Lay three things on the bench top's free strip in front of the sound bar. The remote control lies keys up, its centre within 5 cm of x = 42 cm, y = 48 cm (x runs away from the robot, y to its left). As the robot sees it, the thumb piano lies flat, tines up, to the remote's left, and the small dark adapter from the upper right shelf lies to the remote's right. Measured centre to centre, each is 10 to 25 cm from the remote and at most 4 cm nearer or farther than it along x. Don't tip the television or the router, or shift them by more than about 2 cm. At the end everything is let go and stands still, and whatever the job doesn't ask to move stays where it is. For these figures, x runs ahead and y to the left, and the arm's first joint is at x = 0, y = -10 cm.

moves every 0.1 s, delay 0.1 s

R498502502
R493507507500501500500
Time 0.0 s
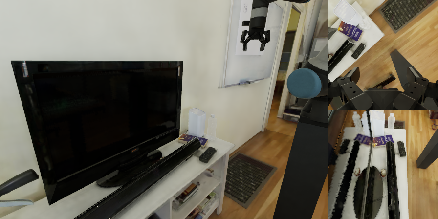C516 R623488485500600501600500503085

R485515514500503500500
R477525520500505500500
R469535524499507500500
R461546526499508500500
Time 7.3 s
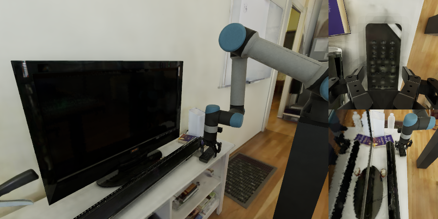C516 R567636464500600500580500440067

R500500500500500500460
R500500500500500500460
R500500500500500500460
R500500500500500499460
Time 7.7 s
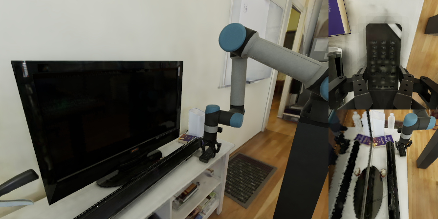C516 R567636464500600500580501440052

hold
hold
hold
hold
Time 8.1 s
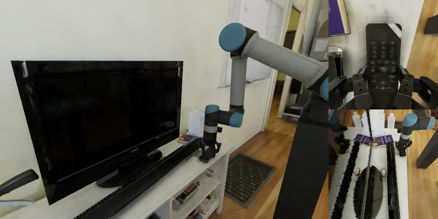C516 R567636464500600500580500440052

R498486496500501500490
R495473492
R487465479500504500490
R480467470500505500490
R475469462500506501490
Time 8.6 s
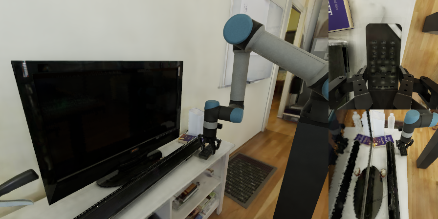C516 R565628460501600500578500438052

R475469462500506501490
R474469460500506501490
R474469460500507500490
R483479475500504500490
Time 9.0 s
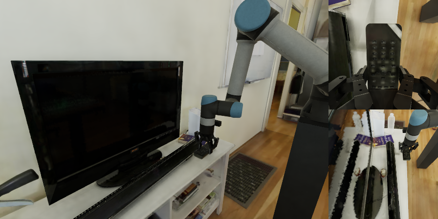C516 R556617446500600500573500432052

R492490489
R498498500
R498498499
R499498499
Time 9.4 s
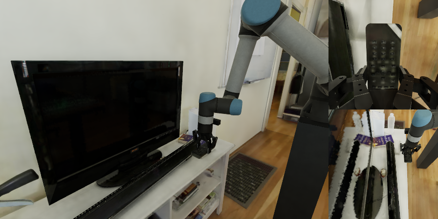C516 R553614442500600500571500430052

R499498499
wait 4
R494502497
R478508489
R456517477501500501490
R438525462502500501490
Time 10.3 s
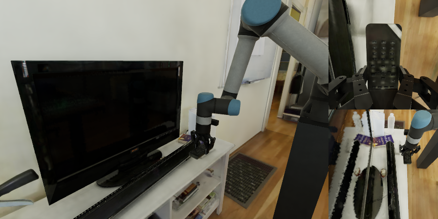C516 R548615439500600500571500430052

R429531448503500502490
R428533436503500502490
R434533429502500502490
R445529429502500501490
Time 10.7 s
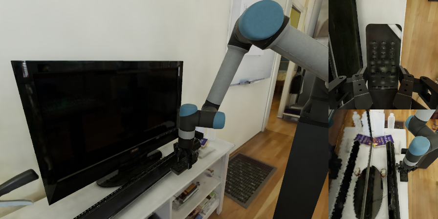C516 R522625420497600503571505430052

R460524439501500501490
R476516459
R491509482
R499505496
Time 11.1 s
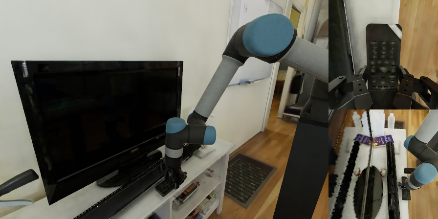C516 R508632400495600505571507430052

R503504501
R502504501
R502503501
R502503501
R502502501
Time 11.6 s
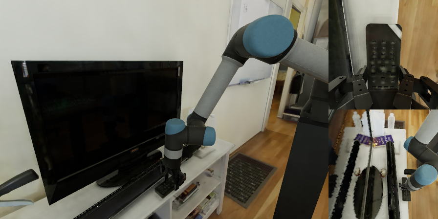C516 R508632399495600505571506430052

R501502501
hold
R500502501
R500502501
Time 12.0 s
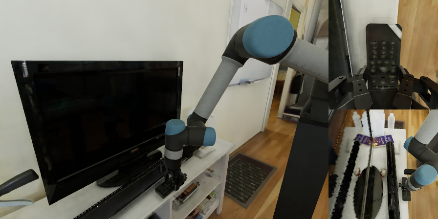C516 R508633400496600505571506430052

R499503501
R499503501
R499503501
R499502501
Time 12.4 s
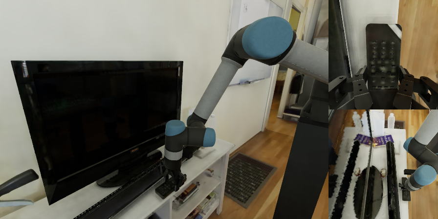C516 R508634400496600505571506430052

R499502501
R499502500
R499503500
R498503501
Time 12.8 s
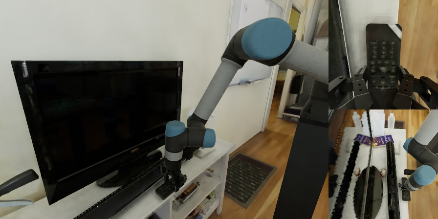C516 R508635400496600505571506430052

R498503501
R498502501
R499502500
hold
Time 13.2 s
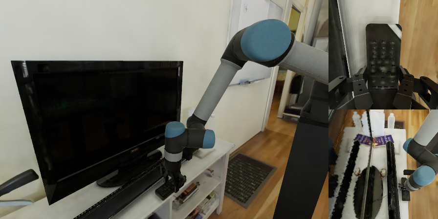C516 R508636400496600505571506430052

hold
R500500500
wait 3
R500500500500500500514
R500499500500500500511
R500498500500500500511
R500497500500500500506
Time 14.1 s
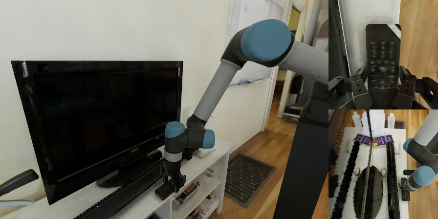C516 R508636400496600505571506430061

R500477499
R501457499
R500443505500495500500
R499445512500490500500
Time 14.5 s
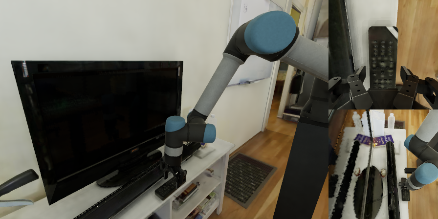C516 R509627400496600505572506430063

R497456521500484500500
R497466525501481499500
R497475528501479499500
R497477528501479499500
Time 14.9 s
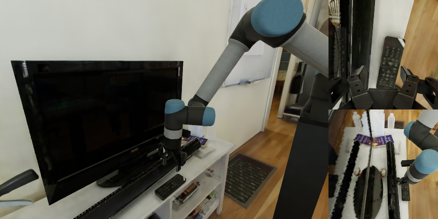C516 R508613407496600505584506446063

R497479529500480500500
R496479529500480499500
R496479529500480499500
R496478528500480499500
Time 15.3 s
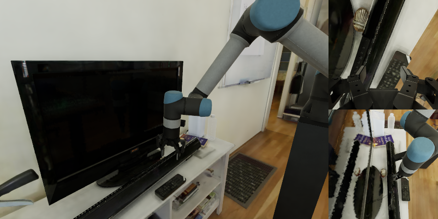C516 R507606418496600504595505469063

R496478528500480500500
R496478528501479500500
R496478529501479499500
R496478529501479499500
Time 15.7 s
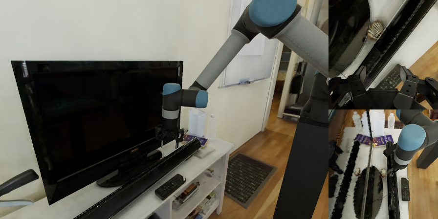C516 R506600428497600504600504495063

R497485519500487500500
R498491508500495501500
R498496500
R498496500
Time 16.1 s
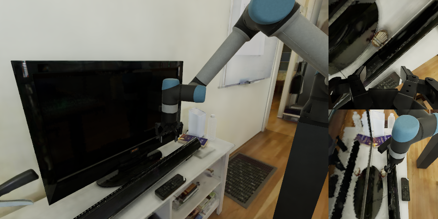C516 R506596434497600504599503510063

R498496500
R499496500
R499497500
hold
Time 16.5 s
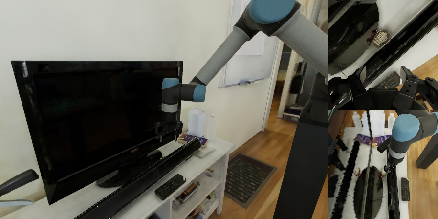C516 R505595434496600504599503509063

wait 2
R499501501500498500500
R498506503499494500500
R496512507499488500500
R494520511499483500500
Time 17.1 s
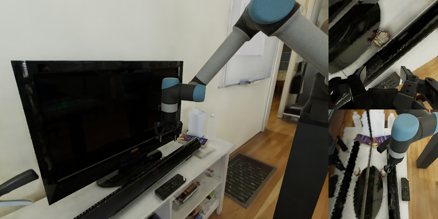C516 R505596435496600503599503514063

R493525514499478500500
R492529516499475501500
R493531518499473501500
R493533518500473501500
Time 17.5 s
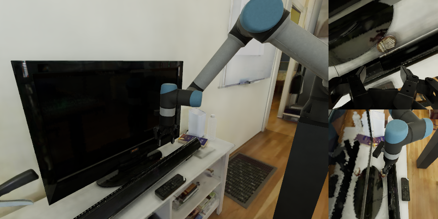C516 R502604440495600501591505541063

R494532518500474501500
R495530516500476501500
R497526514499479501500
R498522510500484501500
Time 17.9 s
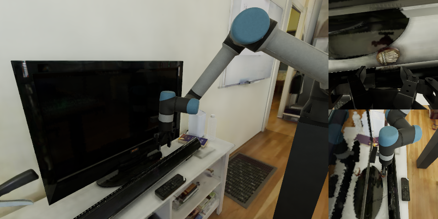C516 R500614446493600499574506567063

R499515506500490501500
R500509503500495500500
R501504501
R501504501
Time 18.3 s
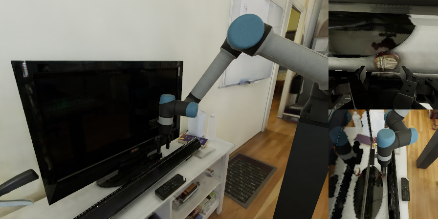C516 R499618448492600498565507576063

R502504500
R502503500
R501502500
hold
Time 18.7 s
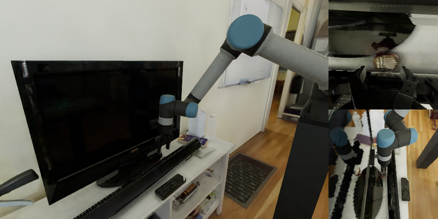C516 R499618448493600497565507576063

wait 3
R501504500500500500522
R501508500500500500522
R501511500500500500520
R500511501500500500508
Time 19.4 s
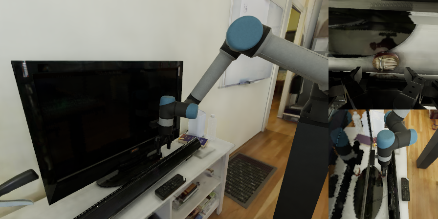C516 R499620448493600497565507576081

R500511501
R500508501
R500508500
R499509501
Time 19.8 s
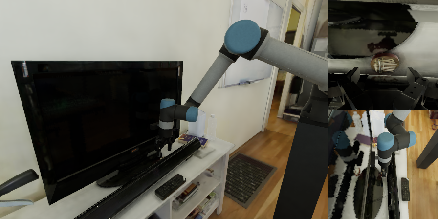C516 R500624448493600497565507576085

R499511501
R499511501
R500510500
R500507500
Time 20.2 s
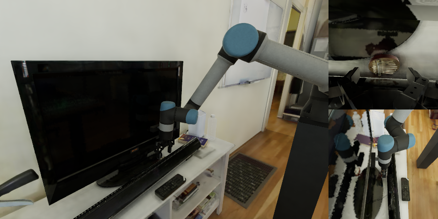C516 R500628448493600497565507576085

R499506501
R499506501
R499507501
R499506500
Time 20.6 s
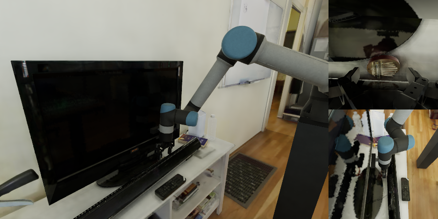C516 R500630448493600497565507576085

R498505500
R499505500
R499504500
R499503500
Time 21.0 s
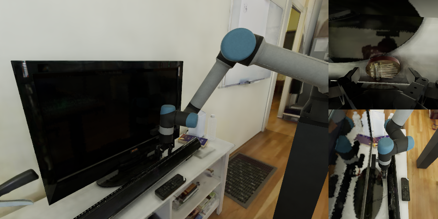C516 R500632448493600497565507576085

R499503500
R499503500
R499503500
R498503500
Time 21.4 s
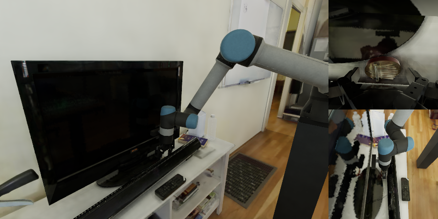C516 R500633448493600497565507576085

R499503500
R499503500
R499502500
R499503500
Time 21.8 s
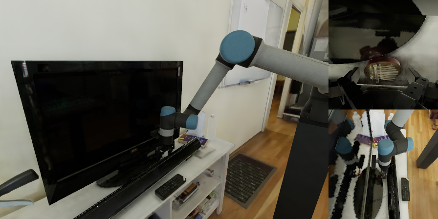C516 R500634448493600497565507576085

R499503500
R499503500
R499502500
R499502500
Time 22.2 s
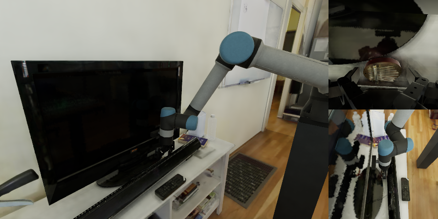C516 R500635448493600497565507576085

R499502500
R499502500
hold
hold
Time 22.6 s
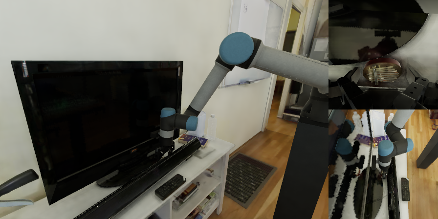C516 R500636448493600497565507576085

hold
hold
R499499500500500501460
R499499500500500501460
R500499500500500500460
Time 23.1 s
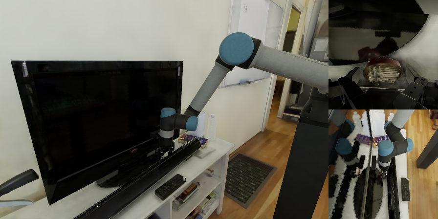C516 R500636448492600497565507576075

R500499500500500500460
R500498500500500500460
R500498501500500500460
R500497500500500500460
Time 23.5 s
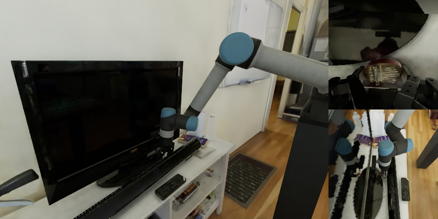C516 R500636448492600497565507576065

R500498500
R500498500
R499497500
R499497500
R499498500
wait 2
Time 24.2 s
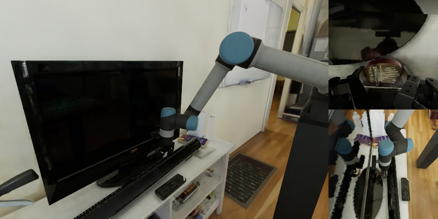C516 R500636448492600497565507576065

R499482501
R498466502
R499447501
R500441500
R506440489500502499490
